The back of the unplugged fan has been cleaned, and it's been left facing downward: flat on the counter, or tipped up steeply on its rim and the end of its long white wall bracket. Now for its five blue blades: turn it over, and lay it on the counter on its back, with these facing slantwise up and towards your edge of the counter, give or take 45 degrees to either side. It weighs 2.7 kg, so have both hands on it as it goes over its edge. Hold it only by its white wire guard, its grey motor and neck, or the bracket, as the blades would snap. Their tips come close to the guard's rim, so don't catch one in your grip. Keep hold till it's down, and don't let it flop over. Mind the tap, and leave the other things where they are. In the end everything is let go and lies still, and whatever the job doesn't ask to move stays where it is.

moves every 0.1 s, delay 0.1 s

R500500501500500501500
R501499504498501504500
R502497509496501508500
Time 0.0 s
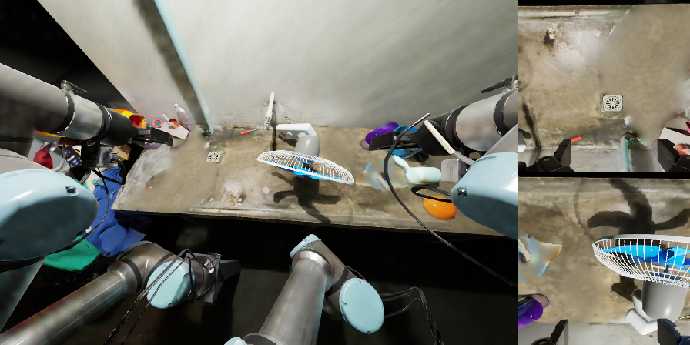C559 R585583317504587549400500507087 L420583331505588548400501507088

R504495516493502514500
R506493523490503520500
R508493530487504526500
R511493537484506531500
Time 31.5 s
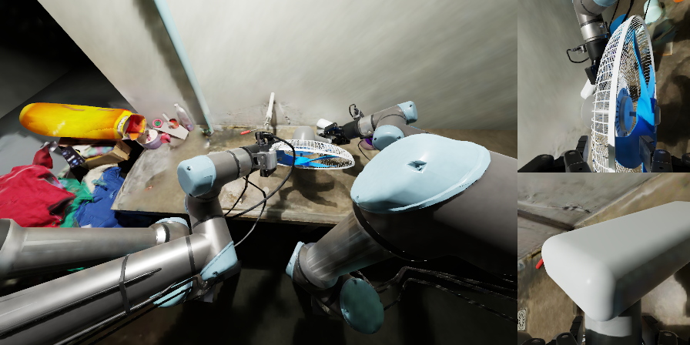C559 R576645382442574533574565484061 L515601334560552561508572431056

L523494495501496511500
L522495496501496511500
L522498497501496511500
L523499499501496511500
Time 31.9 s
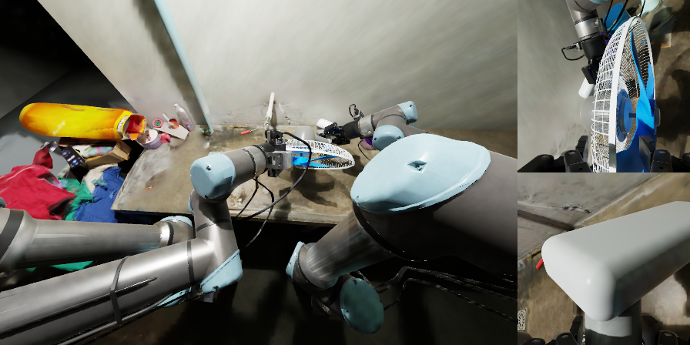C559 R576645382442574533574565484061 L520599333553556563504573432056

L523501500501496511500
L524502501501496511500
L523502501501496510500
L518502500501497507460
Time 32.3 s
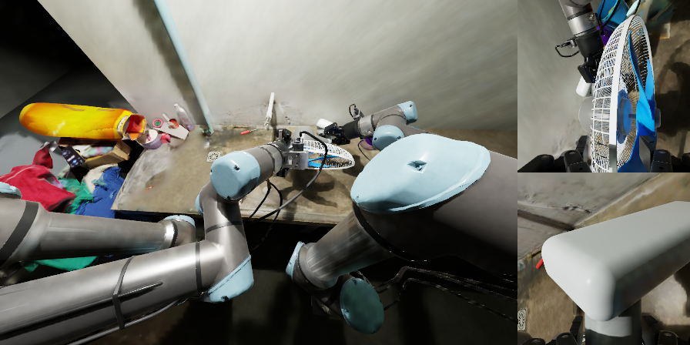C559 R576645382442574533574565484061 L526599333546560565500574432056

L512502500501498505460
L507502500501499503460
L504501500
L502501500500500501460
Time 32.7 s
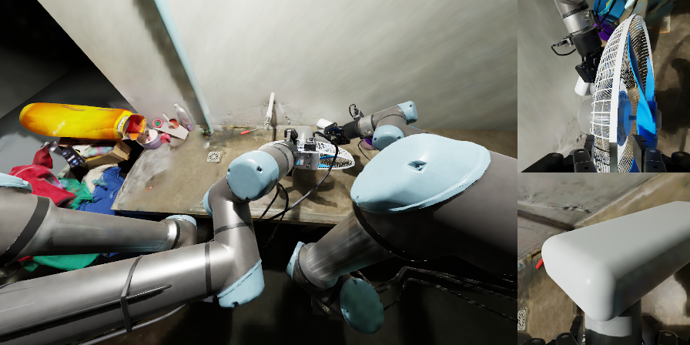C559 R576645382442574533574565484061 L529599333542562567498574433036

L501501500500500501473
L501504499500500501484
L501504499500500501484
L500504499499500501488
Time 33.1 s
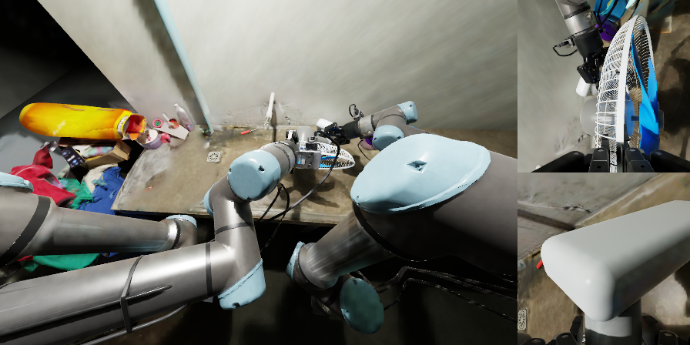C559 R576645382442574533574565485061 L529598333542561567498575433013

L500504499499500501488
L500504500499500501488
L500504500
L500504500
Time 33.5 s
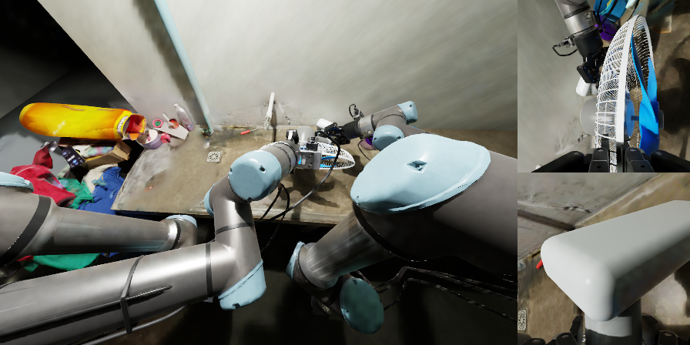C559 R576645382442574533574565484061 L529598333541561567498575433013

L500504499
L500504499
R500500500500500500514 L500504499
R500500500500500500514 L500504499
R500500500500500500514 L500504499
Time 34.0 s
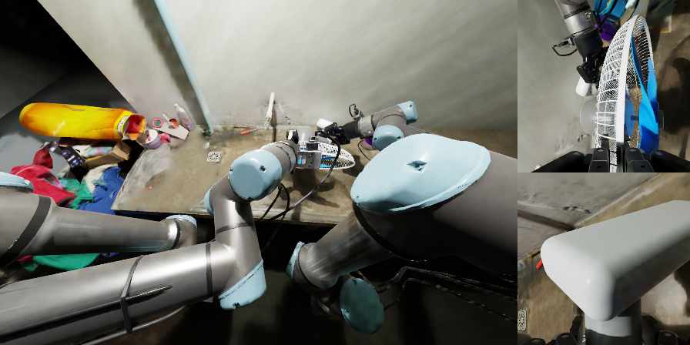C559 R576645382442574533574565484061 L529598333541562567498574433013

R500500500500500500514 L500504499
R500500500500500500514 L500504499
L499504500
L499504500
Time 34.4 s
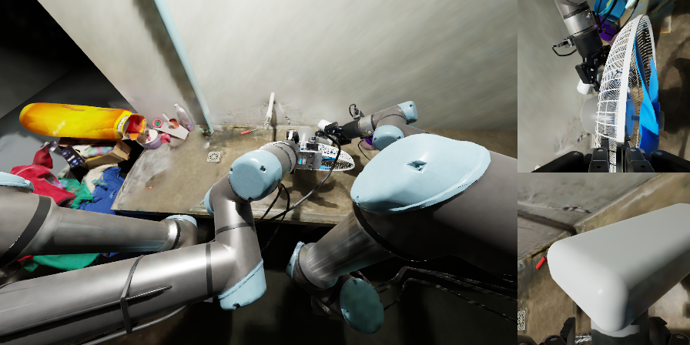C559 R576645383442574533574565484075 L530598333541562567498574433014

L499504500
L499504500
L499504500
L499504500
L499504500
R504496498499501501500 L499504500
R508492496 L499504500
R512488495499502502500 L499504500
R515485494499502502500 L499504500
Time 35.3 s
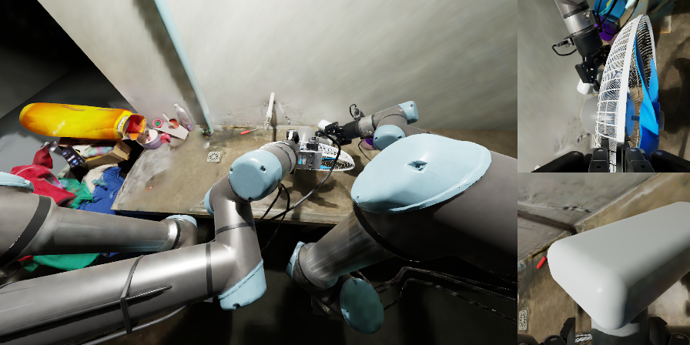C559 R577644382441574533573566483075 L530598333541562567498574433014

R516484493499503502500 L499504500
R515485493499502502500 L499504500
R516485493498505504500 L499504500
R517485494497507507500 L499504500
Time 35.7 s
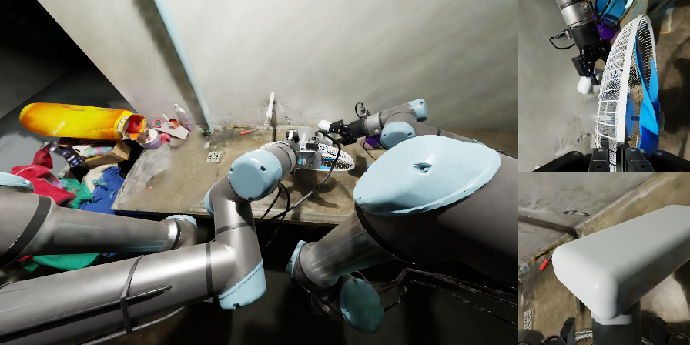C559 R580641380440573533572567481075 L530598333541562567498574433014

R518486494496510509500 L499504500
R517488495496510509500 L499504500
R518489496495511511512 L499504500
R519490496494512512512 L499504500
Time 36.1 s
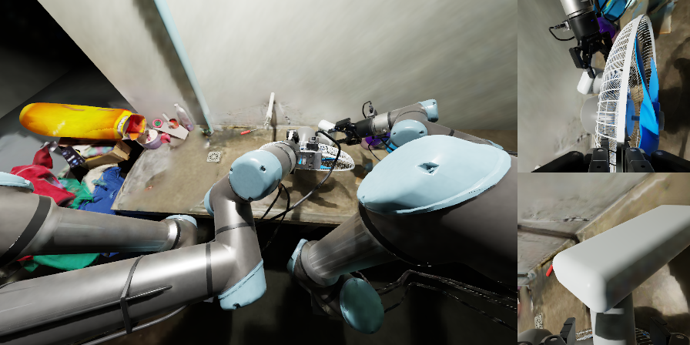C559 R584637379438570536566571475075 L530598333541562567498574433014

R519491497494513512512 L499504500
R521493498493515514512 L499504500
R523496499492516516505 L499504500
R520498499493514514500 L499504500
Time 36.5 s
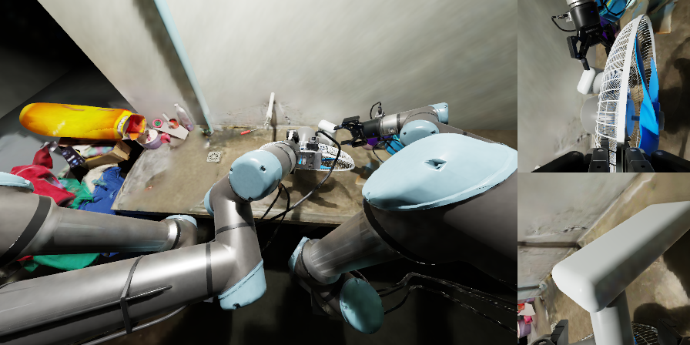C559 R589635378435565539555576465087 L530598333541562567498574433014

R520502501492515515500 L499504500
R520504502492516516500 L499504500
R517505502493514513500 L499504500
R517508504492515514500 L499504500
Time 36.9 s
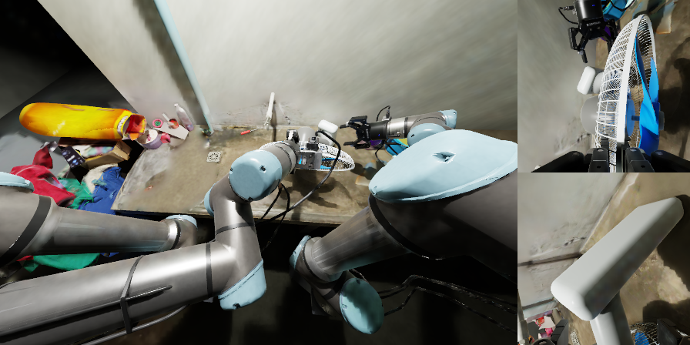C559 R593634378432559544540579454087 L530598333541562567498574433014

R517511505492516515500 L499504500
R514510505493514513500 L499504500
R514513507493514514500 L499504500
R513514508493514514500 L499504500
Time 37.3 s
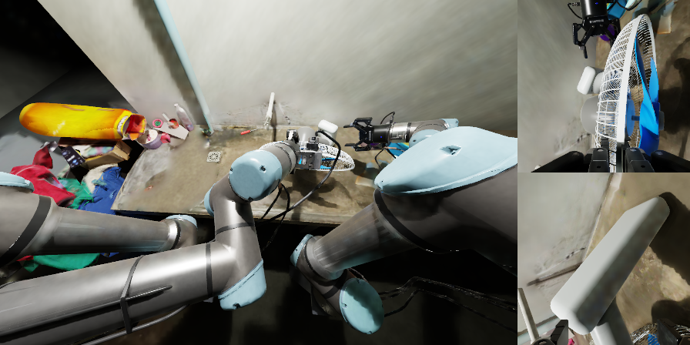C559 R597636379432554549524580445087 L530598333541562567498574433014

R512515508493514514500 L499504500
R511516510493514514500 L499504500
R510518511493514514500 L499504500
R510518511493514514500 L499504500
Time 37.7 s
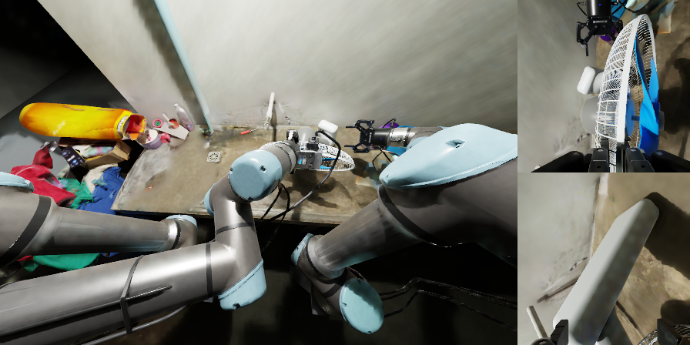C559 R600639382432549554508579439087 L530598333541562567498574433014

R509520512493514514500 L499504500
R508520513493514514500 L499504500
R507521513493514513500 L499504500
R505517511494511511500 L499504500
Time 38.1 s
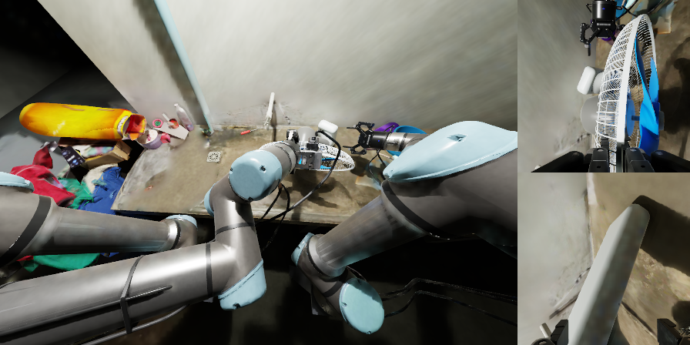C559 R602643385433544560491575435087 L530598333541562567498574433014

R504518511494511510500 L499504500
R503518511495511510500 L499504500
R503519513495511511500 L499504500
R502518512495510510500 L499504500
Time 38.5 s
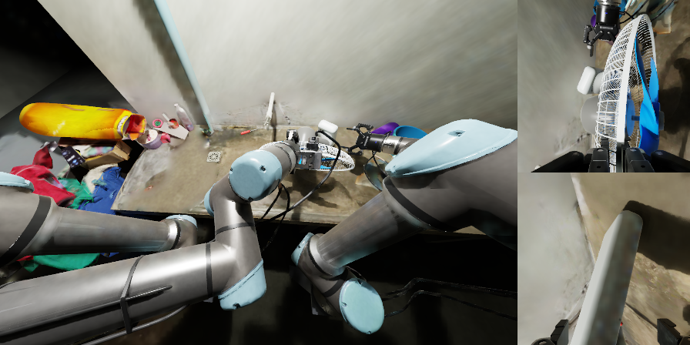C559 R603647387435541564478571433087 L530598333541562567498574433014

R501518512495510510500 L499504500
R501517512495509509500 L499504500
R500516511495508509500 L499504500
R500515511496508508500 L499504500
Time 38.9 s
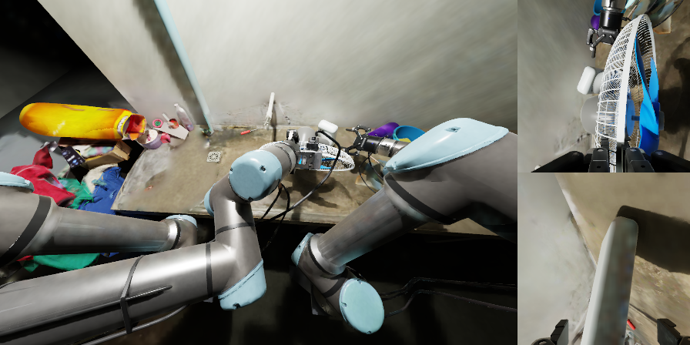C559 R604651391438538568467566433087 L530598333541562567498574433014

R499514510496507507500 L499504500
R499514509497507507500 L499504500
R499511507497505505500 L499504500
R499510506498504505500 L499504500
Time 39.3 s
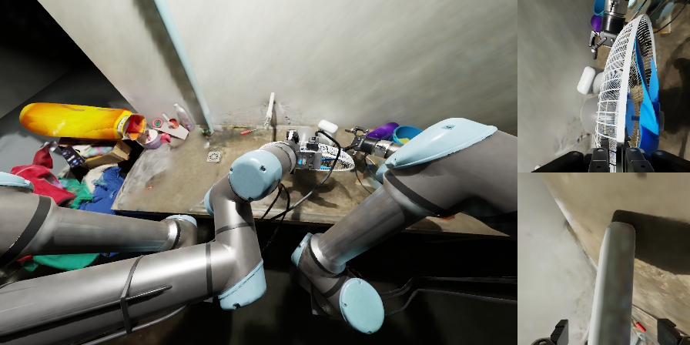C559 R604654393440537571459562433087 L530598333541562567498574433014

R499509505498504504500 L499504500
R499509505498504504500 L499504500
R499509505498504503500 L499504500
R499508505498503503500 L499504500
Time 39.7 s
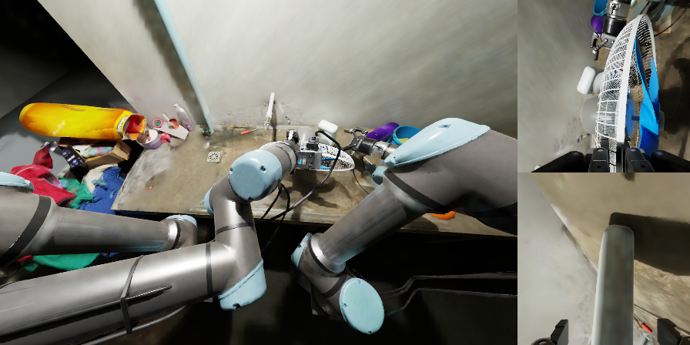C559 R604655395441535572454559434087 L530598333541562567498574433014

R499508505498503503500 L499504500
R499507504498503503500 L499504500
R499507504498503503500 L499504500
R499506504499502502500 L499504500
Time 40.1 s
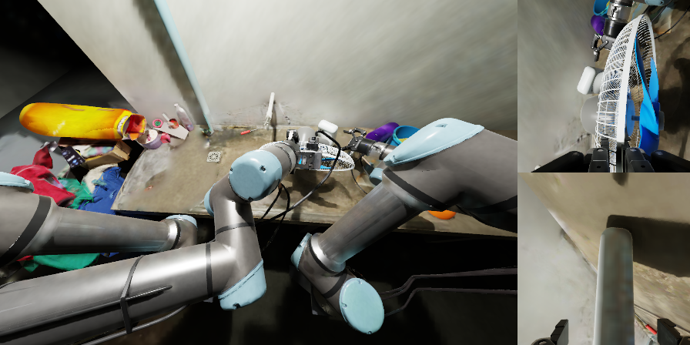C559 R604657396442535573451557434087 L530598333541562567498574433014

R499506503499502502500 L499504500
R499505503 L499504500
R499505503499502502500 L499504500
R499505503 L499504500
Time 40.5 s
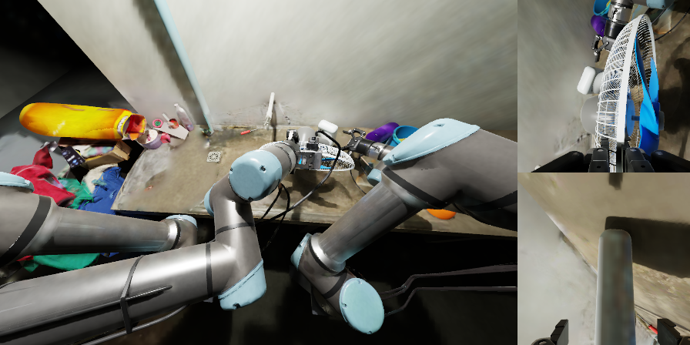C559 R604658397443535574449555434087 L530598333541562567498574433014

R500505503 L499504500
R500505503499502502500 L499504500
R500505503 L499504500
R500505503 L499504500
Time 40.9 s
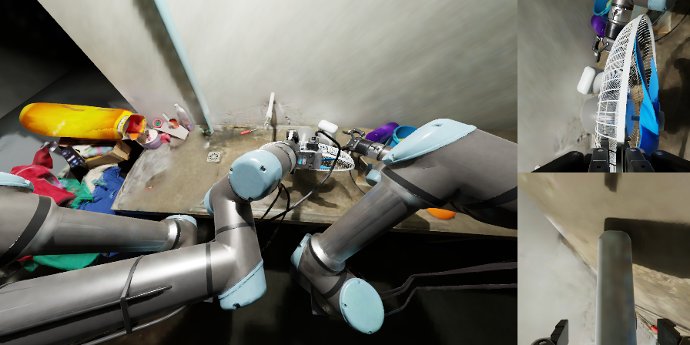C559 R604659397443534575447554435087 L530598333541562567498574433014

R499504503499502502500 L499504500
R499504503 L499504500
R499504502 L499504500
R500503502 L499504500
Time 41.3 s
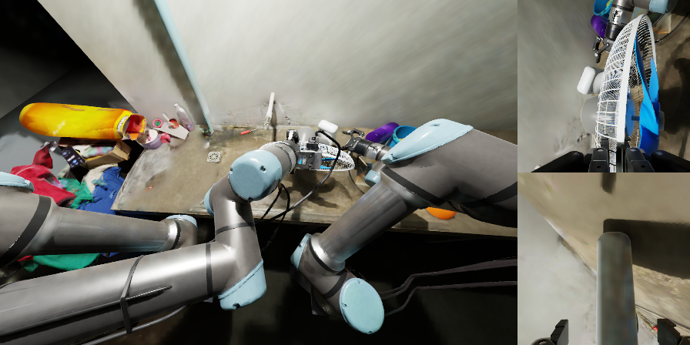C559 R604659398444534575445553435087 L530598333541562567498574433014

R500503501 L499504500
R500502500 L499504500
L499504500
L499504500
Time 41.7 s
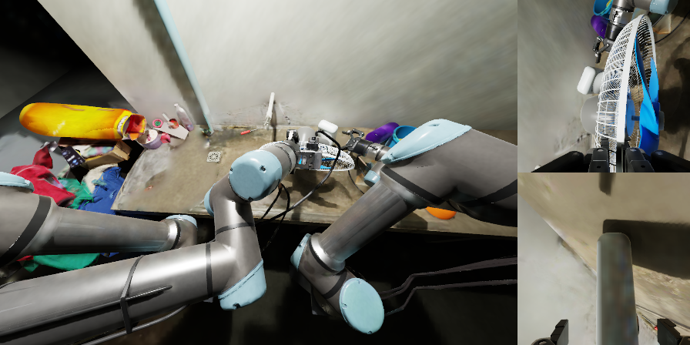C559 R604660398444534576445553435087 L530598333541562567498574433014

L499504500
L499504500
L499504500
L499504500
L499504500
L499504500
L499504500
L499504500
R497504504500501500488 L499504500
R495508508500502500488 L499504500
R492512511500503500488 L499504500
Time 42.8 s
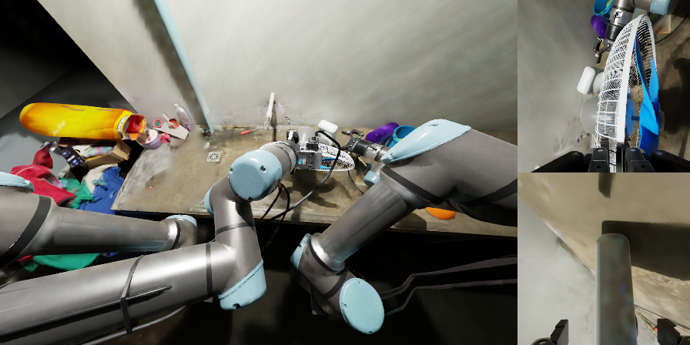C559 R603660398444534576444552435087 L530598333541562567498574433014

R491514513500503500490 L499504500
R492512511500503499495 L499504500
R492511512 L499504500
R491509513 L499504500
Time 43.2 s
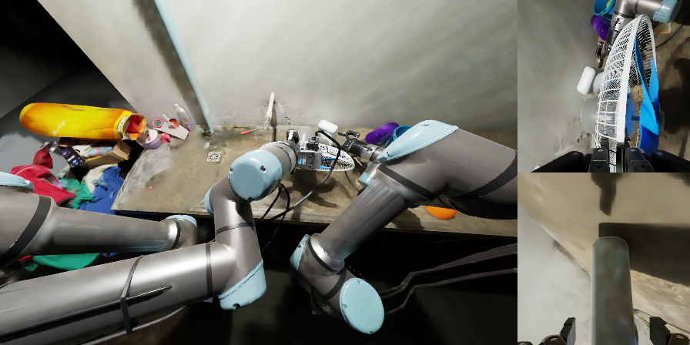C559 R601664401446534577443552437075 L530598333541562567498574433014

R491507514 L499504500
R491506515 L499504500
R491506514 L499504500
R493504511 L499504500
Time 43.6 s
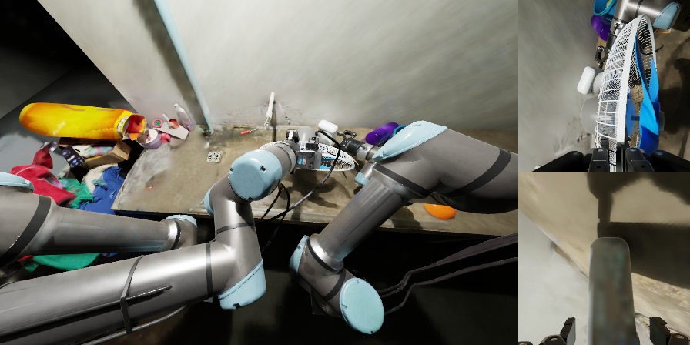C559 R599666404447534577443553437075 L530598333541562567498574433014

R493504510 L499504500
R494503509 L499504500
R494503509 L499504500
R496502507500500500460 L499504500
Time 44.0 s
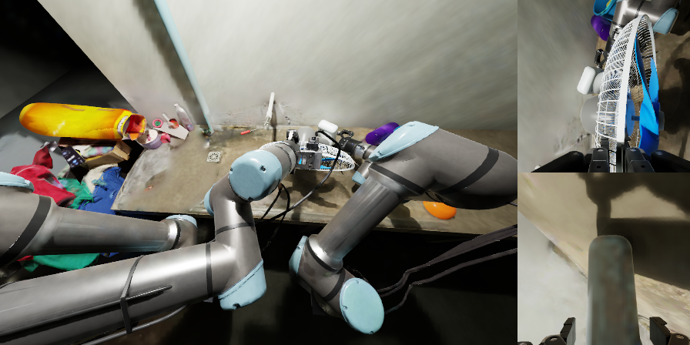C559 R598667407447534577443553437075 L530598333541562567498574433014

R498501505500500500460 L499504500
R499501503500500500460 L499504500
L499504500
R500500501500500500460 L499504500
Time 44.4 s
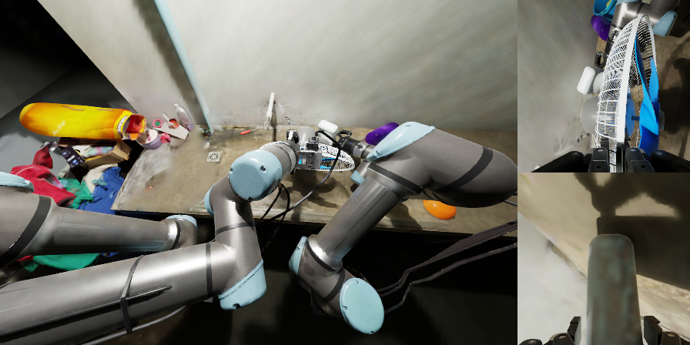C559 R597667408447535577443553437057 L530598333541562567498574433014

R500500500500500500460 L499504500
R500499500500500500460 L499504500
R500500500500500500460 L499504500
R500500500500500500460 L499504500
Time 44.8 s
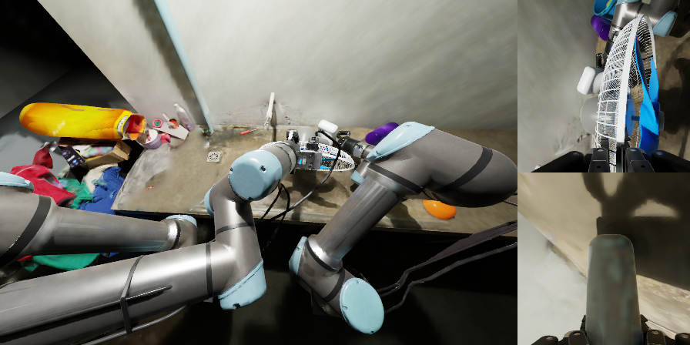C559 R597667408447535577443553437045 L530598333541562567498574433014

L499504500
L499504500
L499504500
L499504500
R500498500 L499502500
R500496500 L499501500
R500492500 L499496500
R500488500 L499492500
R500482500 L499486500
R500477500 L500481500
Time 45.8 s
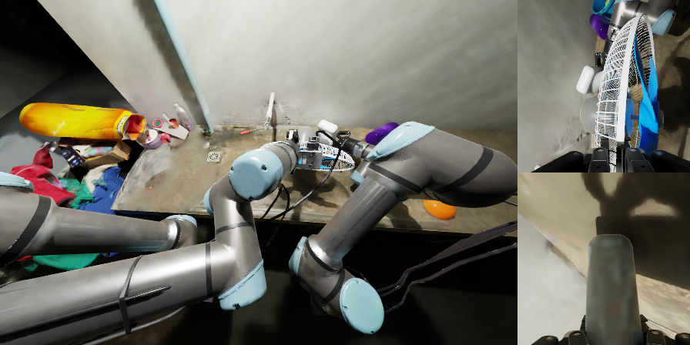C559 R597667408447535577442552437045 L529598333541562567497574433013

R500479500 L500483500
R500484500 L500487500500500499489
R500488500 L500491500500500499489
R500492500 L500494500500500499489
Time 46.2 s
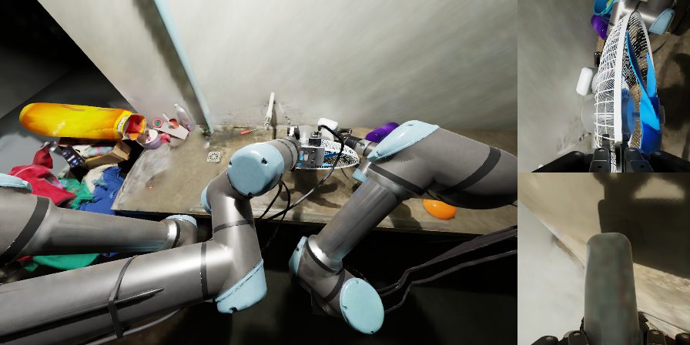C559 R597663408447535577442552437046 L529594333541562567497574433012

R500493500 L500496500
R500494500 L500497500
R500495500 L500498500
R500496500
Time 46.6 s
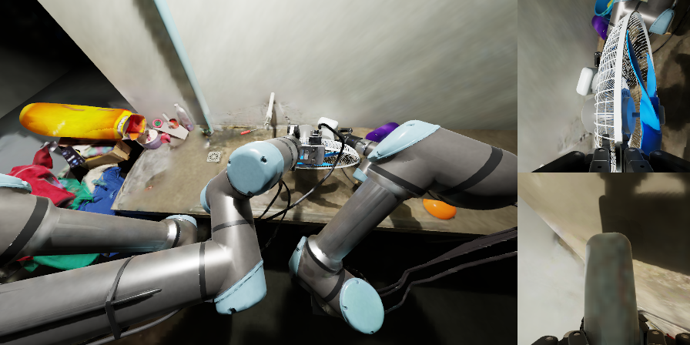C559 R597662408447535577442552437046 L529594333541562567497574433012

R499497500
hold
hold
hold
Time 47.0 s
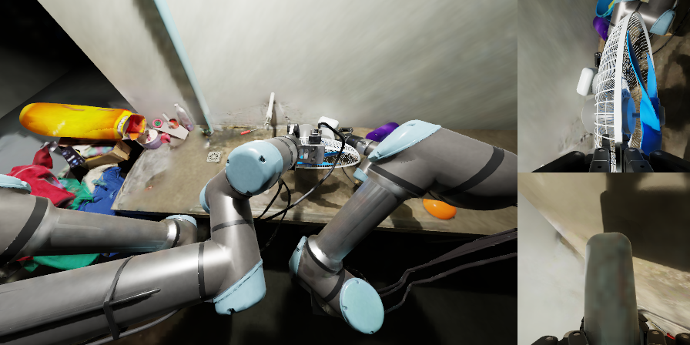C559 R597661408447535577443552437046 L529593333541562567498574433012

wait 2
R503498497497499497490 L496500504497500497490
R506496493494499494490 L492498508494500494490
R510494490491499491490 L488496511492500491490
R500500500500500500490 L500500500500500500490
R500500500 L500500500500500500490
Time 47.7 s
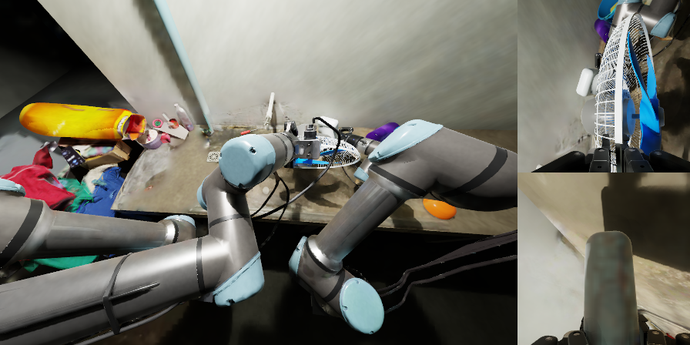C559 R598660408447536577444553436046 L528592334544563564501571430012

R495504504 L502501498
R494505504 L502502498
R492508507 L501502499
R493507506 L501502499
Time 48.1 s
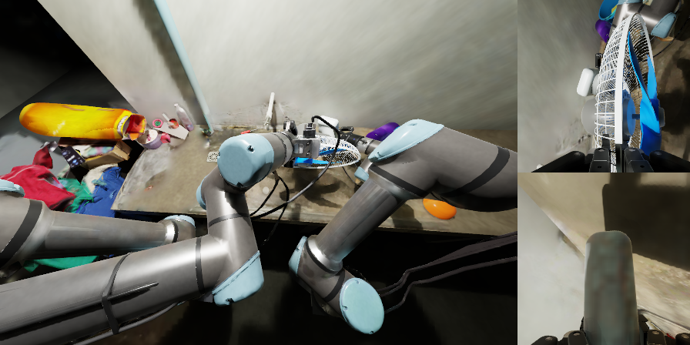C559 R597660408447536577443553437046 L528592334544562565501572431012

R495507505 L501502499
R497506503 L501502499
R499506502
R500505501
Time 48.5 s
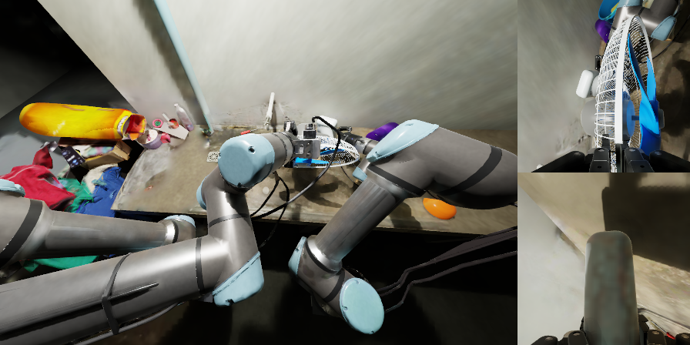C559 R596661409447535577443553437046 L528592334544562565500572431012

R500505501
R501504501
R501504500
R502503500
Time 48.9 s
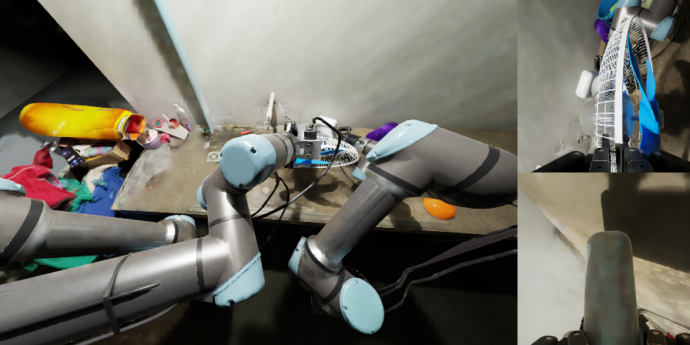C559 R595661409447535577443553437046 L529593334543563565500572431012

R502502500
R502502500
R502501500
R502500500 L498497501
R502498499 L497496502
R502497498499500498490 L496494503499500498490
R501495498498501498490 L494492503
R501493497497501497490 L492489505498500497490
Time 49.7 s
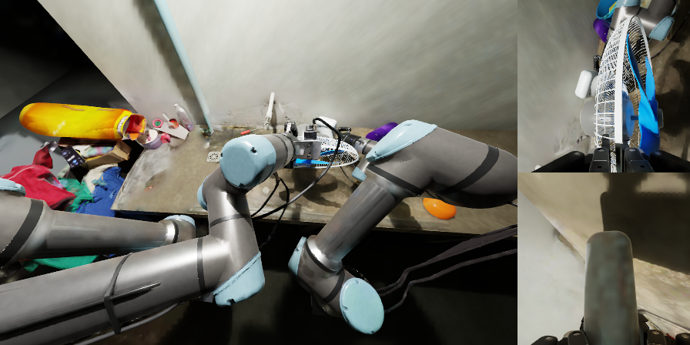C559 R595662409447536577443553437046 L528593334543563564500572430012

R501491496497501497490 L490487505497500496490
R501491495496501496490 L488487506497501496490
R501491494496501496490 L486487507496501495490
R501491492495501495490 L483488509496501495490
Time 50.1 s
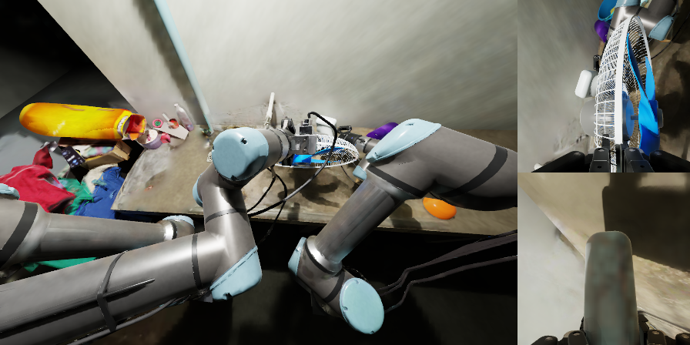C559 R595660409448539576444553436046 L526591335545564563501570429012

R501492491494501494490 L481489510495501494490
R501494492495501495490 L483490509496501495490
R501494492494501494490 L482491510496501494490
R501493491494501494490 L482492510496501494490
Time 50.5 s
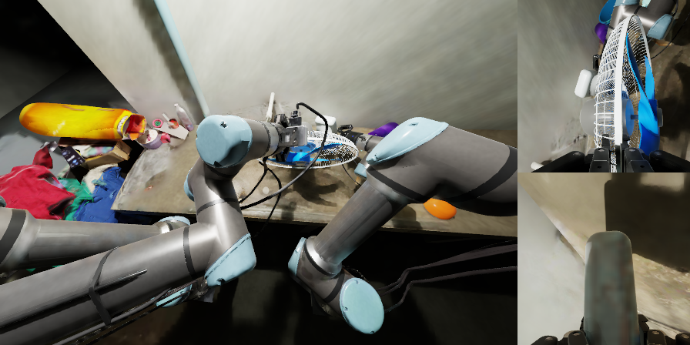C559 R595658407451544575446552434046 L523590337548564560503567426012

R501493490493501494490 L480492511495501493490
R501494492495501495490 L484493509496501495490
R501494491494501495490 L483494509496501495490
R501493491494501494490 L482494510495501495490
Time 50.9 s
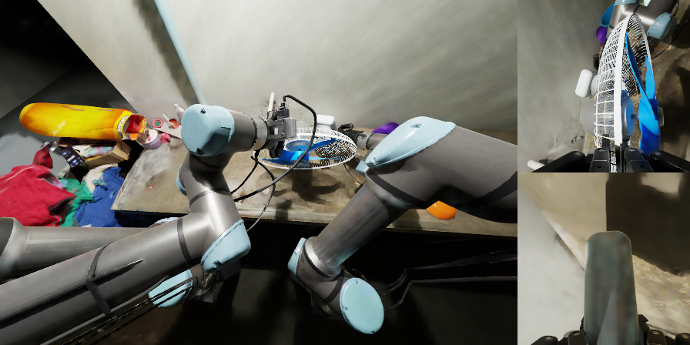C559 R595657405453550573448551432046 L519589339551565557505564423012

R502492490493501494490 L481494511495501494490
R502491489493501493490 L479493512494501493490
R501493491494501495490 L483494510496500494490
R502493490494501494490 L483495510495501494490
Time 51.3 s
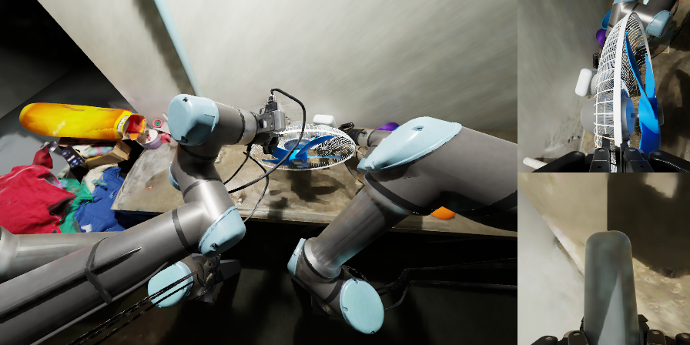C559 R596655403457556570450550429046 L515588342554565553507560420011

R501494489493502494490 L482496510495501494490
R501493488493502493490 L481497511494501493490
R501493488492502493490 L480497512493501493490
R501493488492501493490 L480497512493501493490
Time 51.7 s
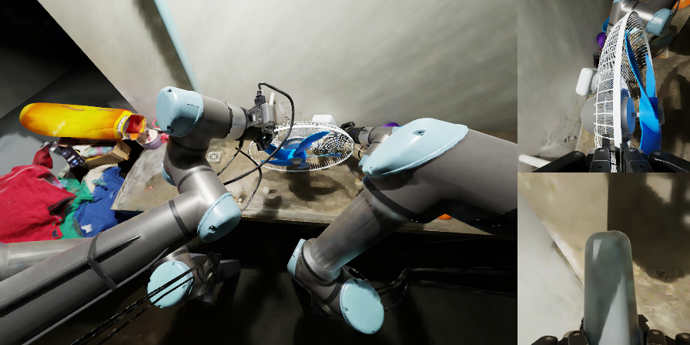C559 R596654401460562568451548427046 L510588344558565550509555417011

R502493487492501492490 L480498513493501492490
R502493486491501492490 L480500513492501492490
R503493486491502492490 L480501513492501491490
R503492486491502491490 L480502513491502491490
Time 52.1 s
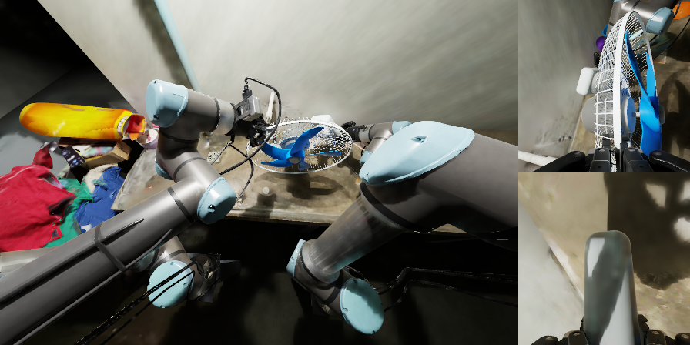C559 R596653398465569563453546424046 L506588347562564545511549414011

R503493486491502492490 L480502513491502491490
R503493485491502491490 L480504513490502491490
R504493484490502491490 L481506513490502491490
R505493483489502491490 L482507512490502490490
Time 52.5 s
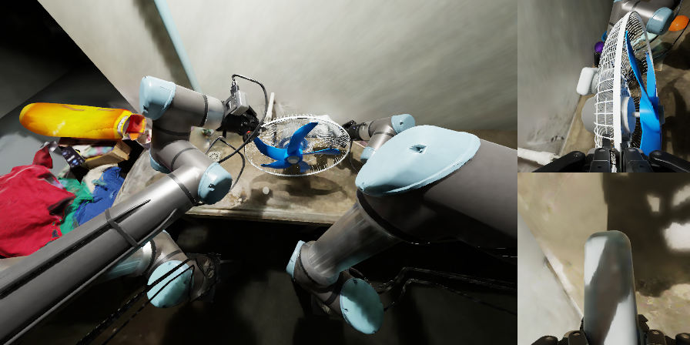C559 R596652394471576558455543421046 L501589350567563539513541410011

R506493482489501490490 L482508512490502490490
R505494485491501492490 L485507510491501492490
R506494484491501492490 L487509510491501492490
R507495483490501492490 L488510510490501491490
